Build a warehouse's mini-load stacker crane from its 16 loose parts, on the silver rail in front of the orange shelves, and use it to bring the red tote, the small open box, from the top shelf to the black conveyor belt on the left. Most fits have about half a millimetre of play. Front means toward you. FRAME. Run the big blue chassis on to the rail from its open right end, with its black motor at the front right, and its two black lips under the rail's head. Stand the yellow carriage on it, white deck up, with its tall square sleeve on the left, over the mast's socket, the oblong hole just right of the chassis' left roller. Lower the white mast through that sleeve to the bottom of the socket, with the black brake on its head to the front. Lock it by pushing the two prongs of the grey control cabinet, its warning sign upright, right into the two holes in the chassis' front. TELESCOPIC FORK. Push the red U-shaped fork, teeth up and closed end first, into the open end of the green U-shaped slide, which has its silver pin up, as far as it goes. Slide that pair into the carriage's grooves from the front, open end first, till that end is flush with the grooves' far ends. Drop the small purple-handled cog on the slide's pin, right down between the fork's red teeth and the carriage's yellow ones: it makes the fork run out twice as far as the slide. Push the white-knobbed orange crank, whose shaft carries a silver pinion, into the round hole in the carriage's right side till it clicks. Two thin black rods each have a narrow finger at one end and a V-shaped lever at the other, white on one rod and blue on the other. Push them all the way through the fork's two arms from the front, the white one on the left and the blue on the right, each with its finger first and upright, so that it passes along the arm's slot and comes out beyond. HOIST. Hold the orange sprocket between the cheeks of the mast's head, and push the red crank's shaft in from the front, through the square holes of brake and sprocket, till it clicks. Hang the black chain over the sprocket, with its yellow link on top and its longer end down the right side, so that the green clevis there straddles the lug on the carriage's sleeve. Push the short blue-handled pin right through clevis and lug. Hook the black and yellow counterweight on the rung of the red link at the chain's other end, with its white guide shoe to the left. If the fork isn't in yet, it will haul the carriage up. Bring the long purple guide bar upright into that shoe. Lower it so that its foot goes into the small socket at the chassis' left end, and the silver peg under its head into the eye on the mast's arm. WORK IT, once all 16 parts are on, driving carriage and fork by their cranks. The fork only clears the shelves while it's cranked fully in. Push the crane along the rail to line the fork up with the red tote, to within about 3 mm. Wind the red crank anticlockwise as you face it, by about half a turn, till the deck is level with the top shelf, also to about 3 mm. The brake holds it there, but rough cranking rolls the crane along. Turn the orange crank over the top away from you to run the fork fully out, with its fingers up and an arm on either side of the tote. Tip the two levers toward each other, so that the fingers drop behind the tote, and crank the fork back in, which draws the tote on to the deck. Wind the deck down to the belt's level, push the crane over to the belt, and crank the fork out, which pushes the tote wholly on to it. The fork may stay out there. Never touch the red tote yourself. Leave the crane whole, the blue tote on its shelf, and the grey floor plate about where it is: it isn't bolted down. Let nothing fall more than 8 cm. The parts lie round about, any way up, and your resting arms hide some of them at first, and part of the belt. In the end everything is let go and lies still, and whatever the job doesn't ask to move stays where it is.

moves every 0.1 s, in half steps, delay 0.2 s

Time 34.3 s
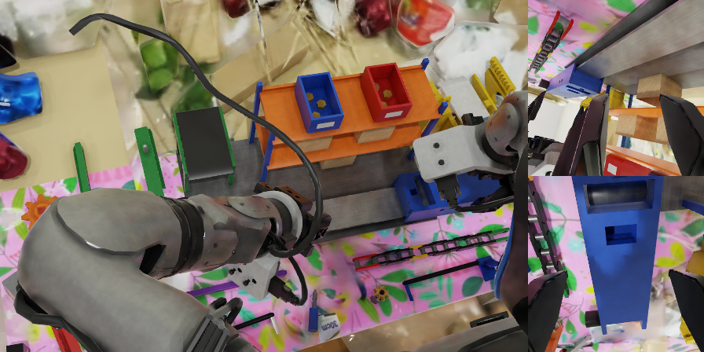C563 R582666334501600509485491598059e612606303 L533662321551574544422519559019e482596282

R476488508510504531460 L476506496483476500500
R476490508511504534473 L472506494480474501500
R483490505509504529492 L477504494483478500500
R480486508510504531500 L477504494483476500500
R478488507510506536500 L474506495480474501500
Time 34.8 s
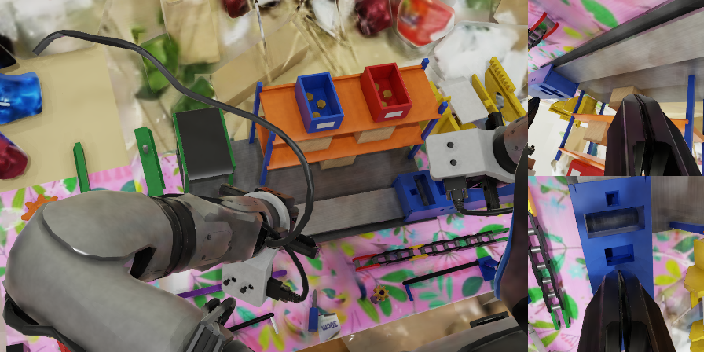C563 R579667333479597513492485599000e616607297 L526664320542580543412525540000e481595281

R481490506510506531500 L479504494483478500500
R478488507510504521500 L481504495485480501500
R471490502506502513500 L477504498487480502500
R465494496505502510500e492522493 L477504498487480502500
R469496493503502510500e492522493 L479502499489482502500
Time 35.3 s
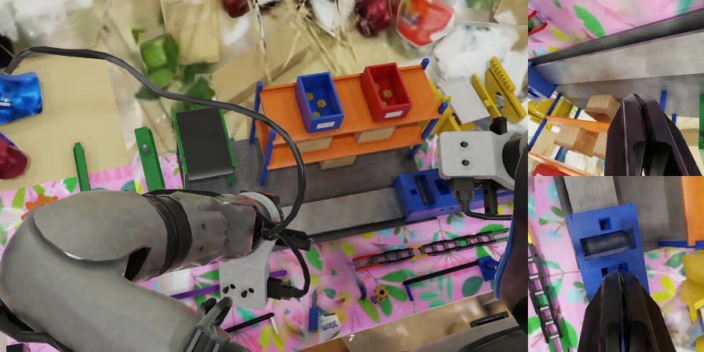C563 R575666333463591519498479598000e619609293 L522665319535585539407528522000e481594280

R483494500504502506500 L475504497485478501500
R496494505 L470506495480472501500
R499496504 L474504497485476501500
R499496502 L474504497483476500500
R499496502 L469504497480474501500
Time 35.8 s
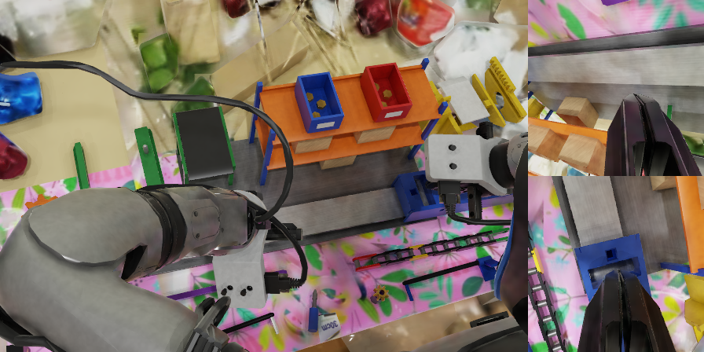C563 R571667332459589519500480598000e618611292 L517667319528590535404529503000e480594280

R499496502 L474504497485476501500
R501496503 L474504495483476500500
R501496503 L472504496481472499500
R501496503 L474506495483476500500
R499496502 L476504496483476500500
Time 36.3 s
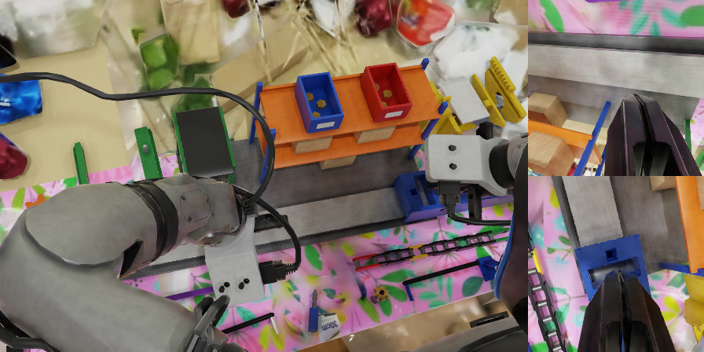C563 R571666332459589519500479598000e618611292 L511668318521594528405527482000e480593279

L474504497482474502500
L476504496485476501500
L477502498485478501500
L477502498485478501500
L474504497483476500500
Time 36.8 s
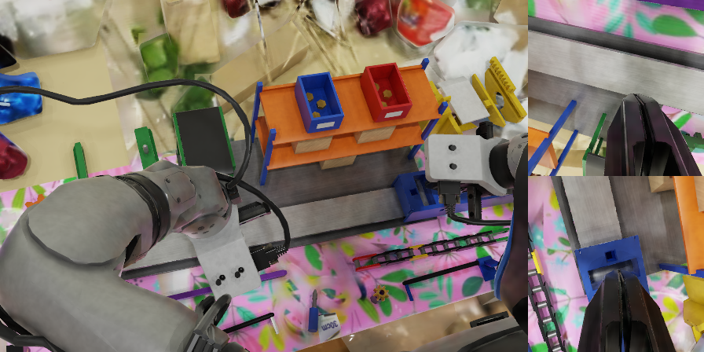C563 R570666332458589519500479598000e618611292 L505670317516597520410522462000e480593280

L484502496490484498500
L486502497490484498500
L485502495489484500500
L481504495487482500500
L483504494487484500500
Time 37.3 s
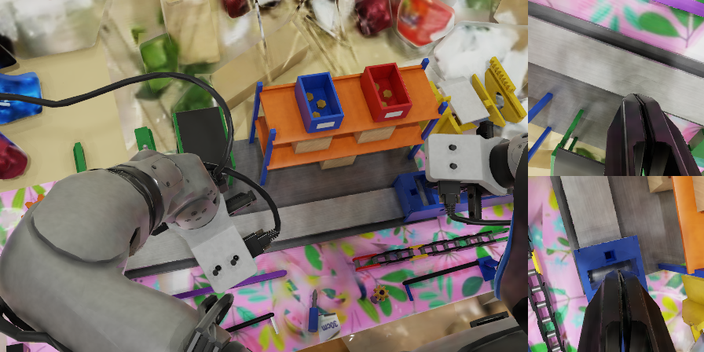C563 R570666332458589520500478598000e618611292 L501670317513598514416518449000e481594280

L487504495489488500500
L489502496492488499500
L489502496492488499500
L489502496492488499500
L488502498491488501500
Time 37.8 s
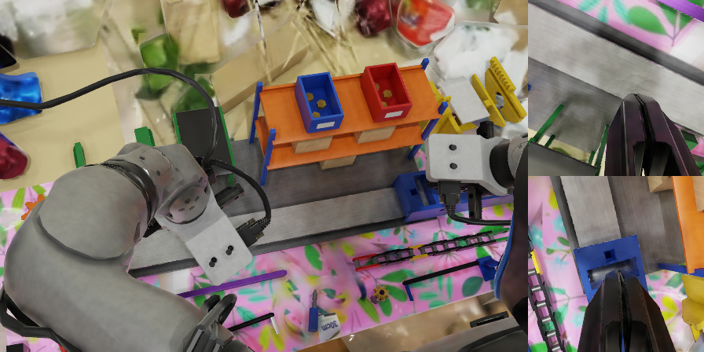C563 R570666332458589520500478598000e618611292 L498671316512599508421514440000e481594281

L489502496491488501500
L489502496492488499500
L489502496492488499500
L492506497494492498500
L496508499
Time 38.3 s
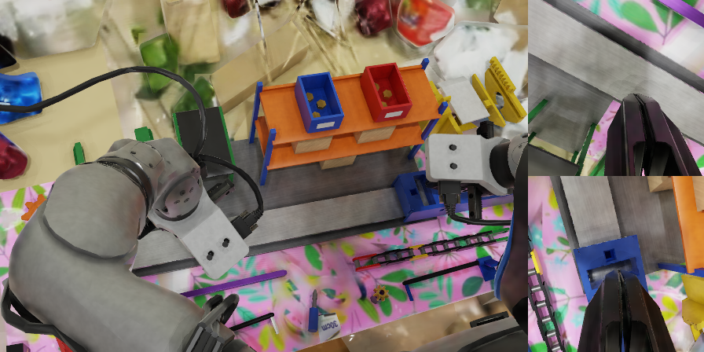C563 R571666332458589520500478598000e618611292 L496672316510599503427510433000e482595281

L498506499
L499506502
L497508501
L498508499
L498504499
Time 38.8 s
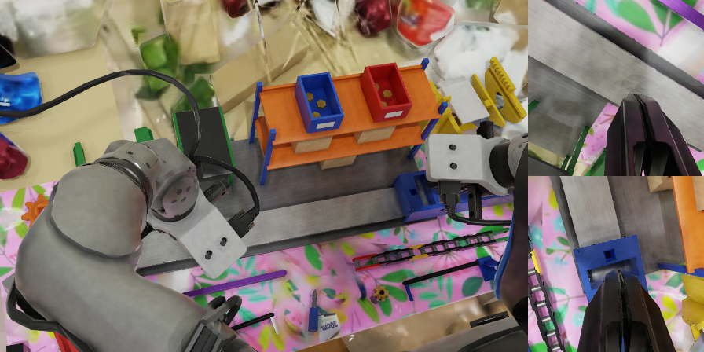C563 R571666332458589520500478598000e618611292 L495674315511599502428509431000e482596282

hold
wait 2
L497502501
L497504501
L498506499
L496506499
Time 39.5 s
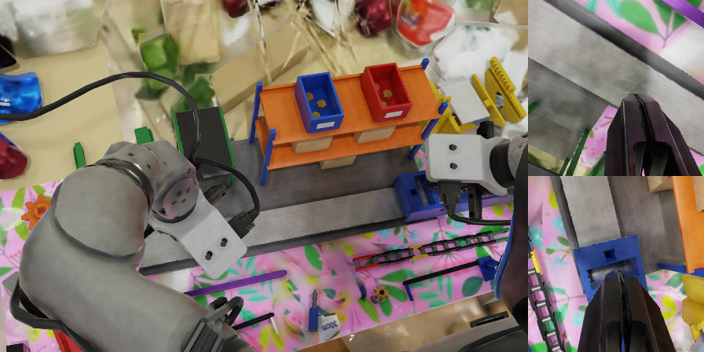C563 R571666332458589520500478598000e618611292 L496674316511599502428510431000e483597282

L498506499
L498506499
L499506497
L496506499
L496506499
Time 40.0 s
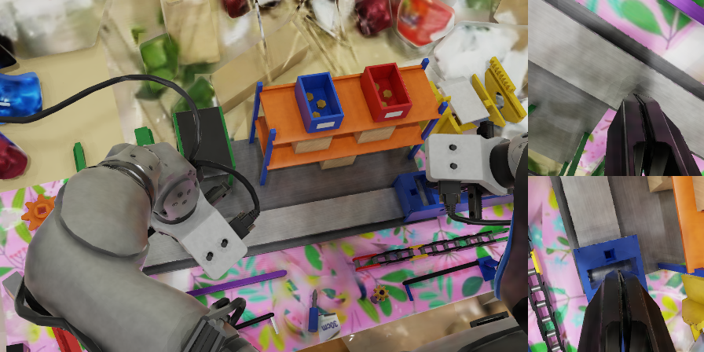C563 R571666332458589520500478598000e618611292 L496676316512599502428510431000e483598283

L496506499
L496506499
L500500500
L500500500
hold
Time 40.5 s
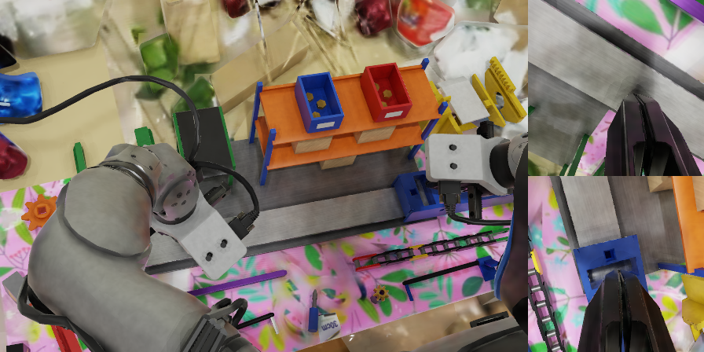C563 R571666332458589520500478598000e618611292 L496676316512599502428510431000e484599283

L498498499
hold
hold
hold
L498500499
L498502499
L498504499
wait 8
R500504500
R500508500
R500512500
R499514497
R499514497
R499514497
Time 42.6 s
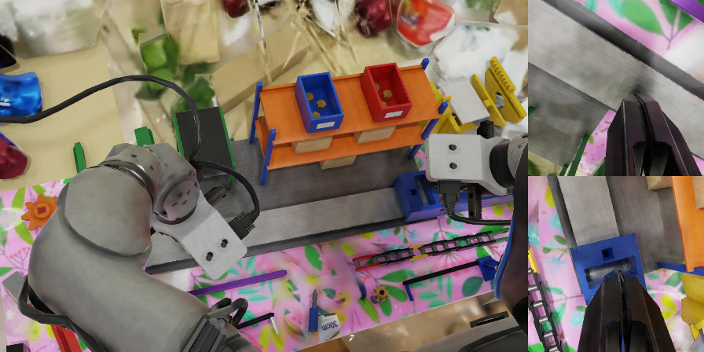C563 R571667332459589520500478597000e617612292 L496676316512599502428510431000e484599283

R499516497498498499500
R497514497
R497514497
R496512499
R496510499
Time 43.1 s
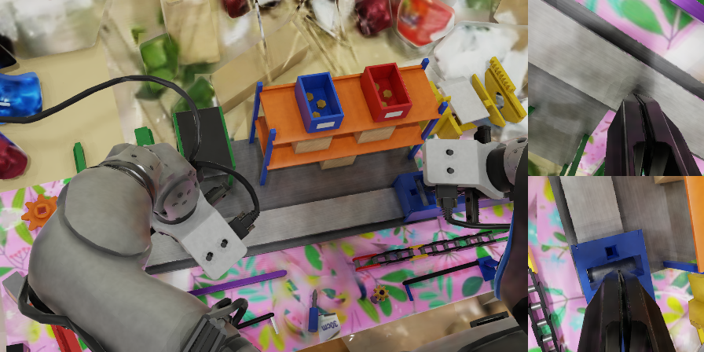C563 R571669332459589520500478598000e617613292 L496676316512599502428510431000e484599283

R496510499
R496510499
R496510499
R494506498
R492504497
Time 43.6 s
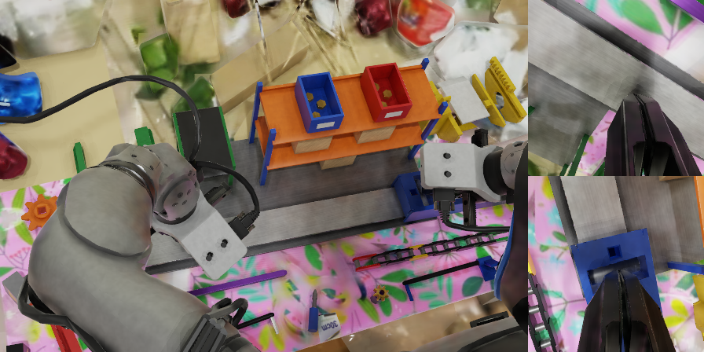C563 R571671332459589520500478598000e616614291 L496676316512599502428510431000e484599283

R491504497
R489504496
R489502496
R489500496
R486500497
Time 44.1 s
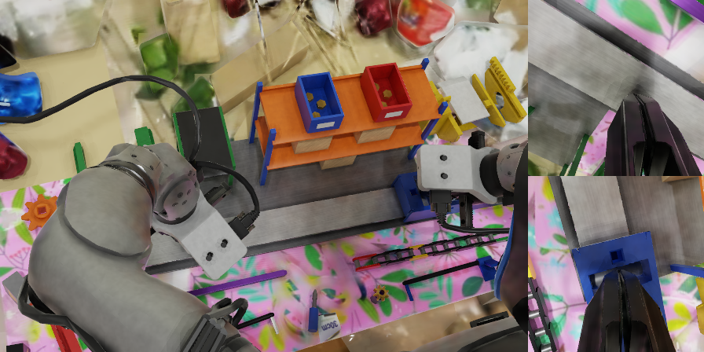C563 R570672332459589520500478598000e616614292 L496676316512599502428510431000e484599283

R482500496
R481500495
R477500492
R477500492501494504500
R474498490500494506500
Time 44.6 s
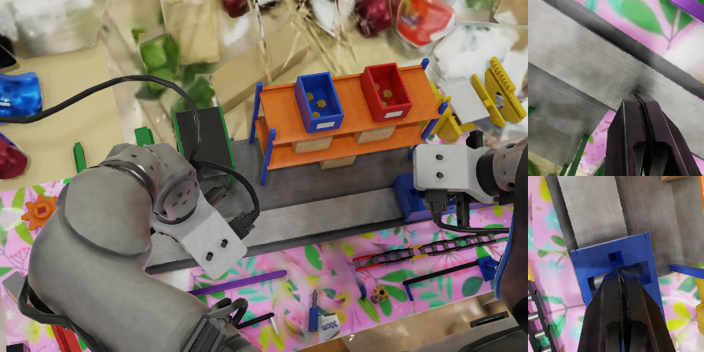C563 R570672332461590521501478598000e615615292 L496676316512599502428510431000e484599283

R472498490498494506500
R470498489498494506500
R468498488498494506500
R472498488498494506500
R474498489498496506500
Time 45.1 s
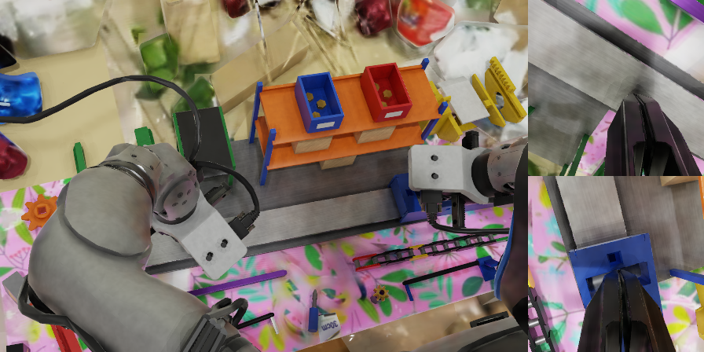C563 R568672332461590521501478597000e614615292 L496676316512599502428510431000e484599283

R472498488498494506500
R469498487498494506500
R469498487498494506500
R472498488498494506500
R472500488499494504500
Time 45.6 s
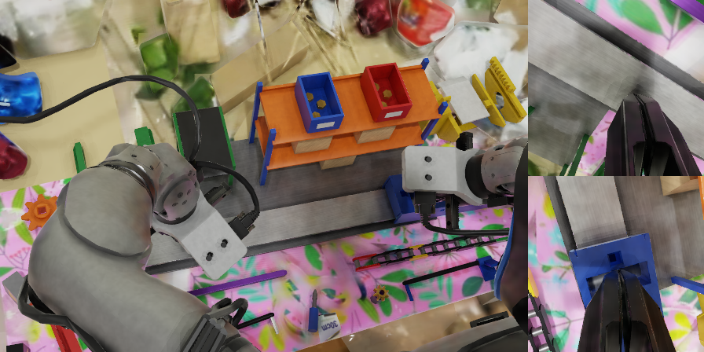C563 R566672331461590521501478597000e613616293 L496676316512599502428510431000e484599283

R472500490499494504500
R470498489498494506500
R472498488498496506500
R474498489498496506500
R472498488498494506500
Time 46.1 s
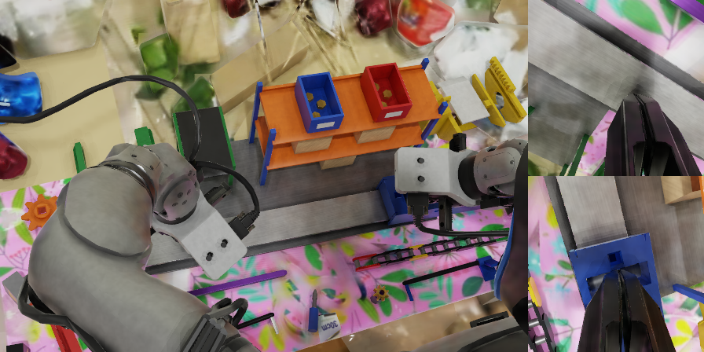C563 R565672331461590521501478598000e612617293 L496676316512599502428510431000e484599283

R471498487499494504500
R469498487498494506500
R469498487498494506500
R474498489498494506500
R472498488499494504500
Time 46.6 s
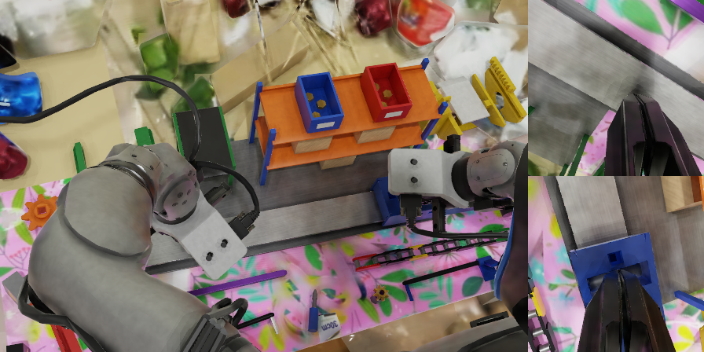C563 R563672331461590521501478598000e611618294 L496676316512599502428510431000e484599283

R472498488499494504500
R471498487501494504500
R471498487500494506500
R474498489498494506500
R476498489498494506500
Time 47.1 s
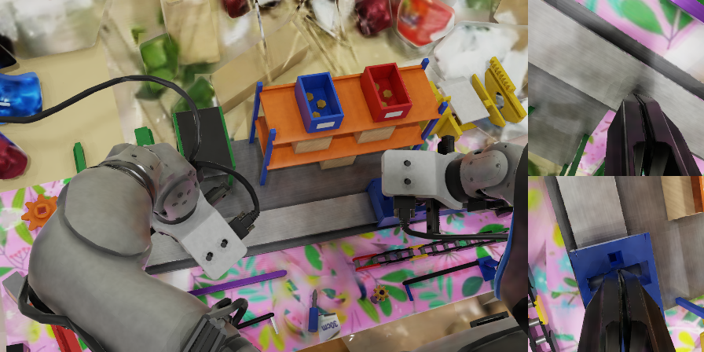C563 R561672330461590521501477597000e610618294 L496676316512599502428510431000e484599283

R480498491499494504500
R480498491499494504500
R478498490498494506500
R480498491498494506500
R480498491498494506500
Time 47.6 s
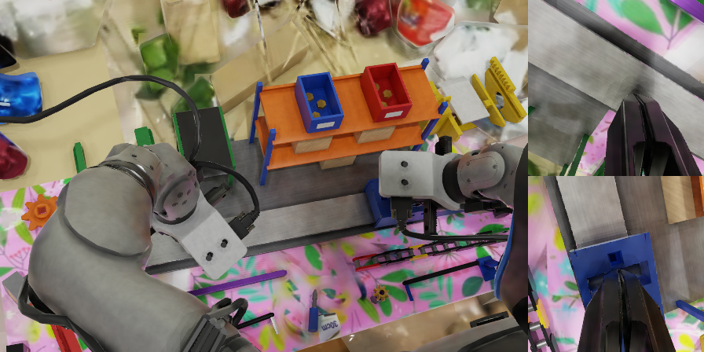C563 R560672330461590521501477597000e610619294 L496676316512599502428510431000e484599283

R480498491498494506500
R480498491498494506500
R480498491498494506500
R482498491499496504500
R495500496
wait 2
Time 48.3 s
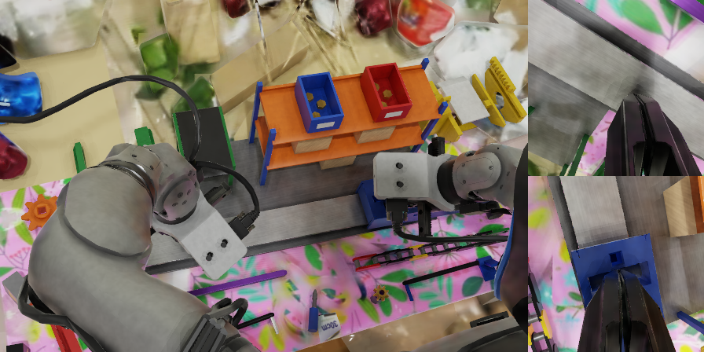C563 R557672329458589520499478597000e609619294 L496676316512599502428510431000e484599283

R504500499
R504500499
hold
hold
hold
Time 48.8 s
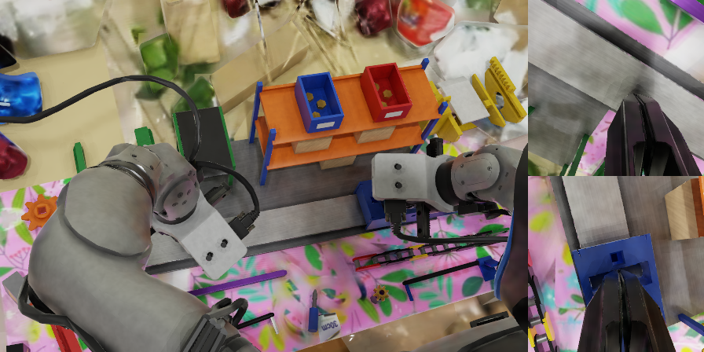C563 R557672329458589520499478598000e609619294 L496676316512599502428510431000e484599283

R504502501
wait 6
R498500499
R494500498
R490500498
R486498497
R488498498
R489498496
R484498496
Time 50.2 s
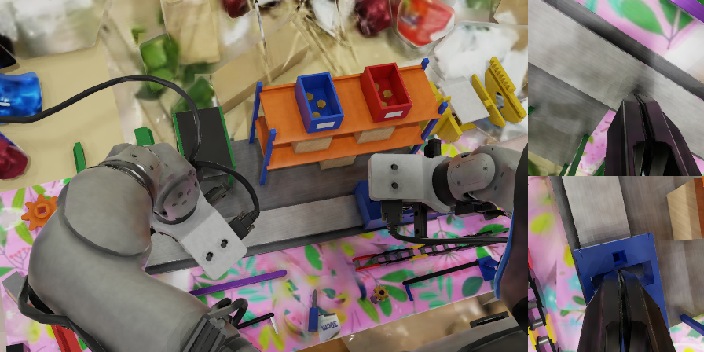C563 R557672328460589519500479598000e608620295 L496676316512599502428510431000e484599283

R482498496
R482498496
R488496498
R486496497
R484498496
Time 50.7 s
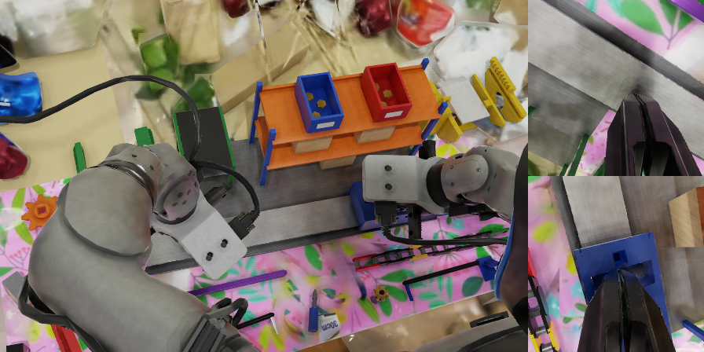C563 R555672328460590519500479598000e607620295 L496676316512599502428510431000e484599283

R482498496
R482498496
R488498498
R488496498
R486496497
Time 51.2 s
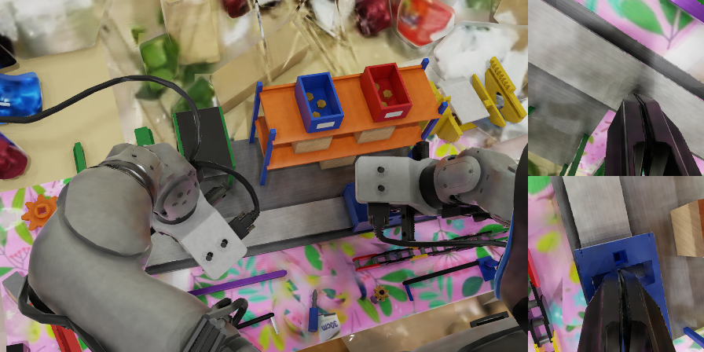C563 R553672328460589519500479598000e605621296 L496676316512599502428510431000e484599283

R482496496
R481496495
R486498497
R486498497
R484496496
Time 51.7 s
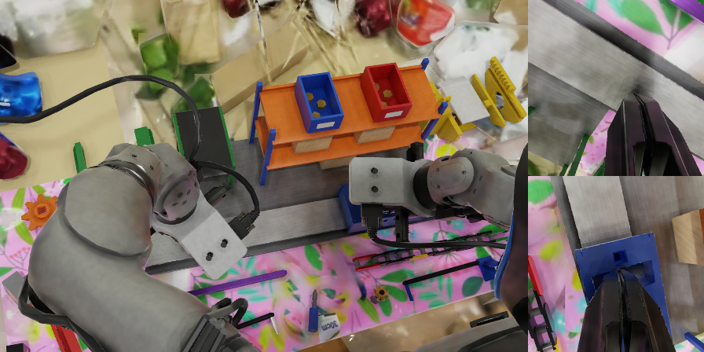C563 R551672327460590519500479598000e604621296 L496676316512599502428510431000e484599283

R484496496
R484498496
R486498497
R484496496
R486498497
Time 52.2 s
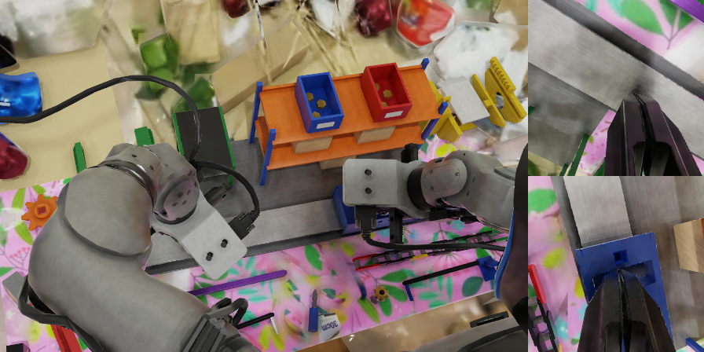C563 R549672326460589519500479598000e603622296 L496676316512599502428510431000e484599283

R484498498
R484498498
R488498498
R488498498
R486498497
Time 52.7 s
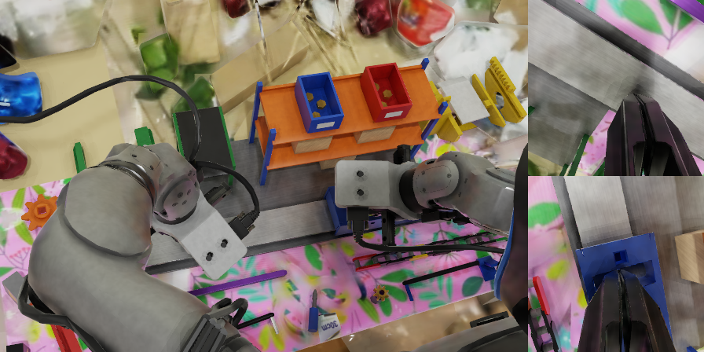C563 R547672326460589519499479598000e601623297 L496676316512599502428510431000e484599283

R484498498
R484498498
R488498498
R488498498
R488498498
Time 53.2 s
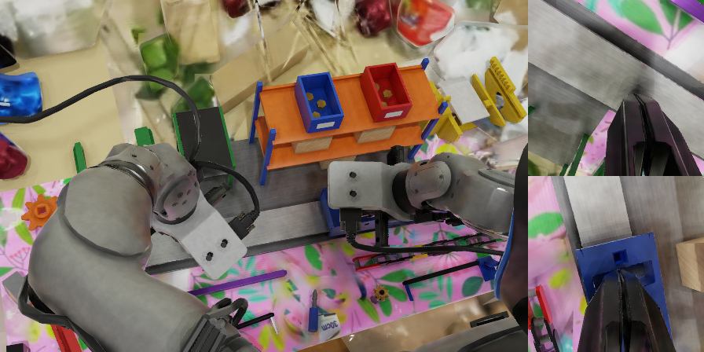C563 R545672325459589519499479598000e599623297 L496676316512599502428510431000e484599283

R484498496
R484498496
R488498498
R488498498
R485498499
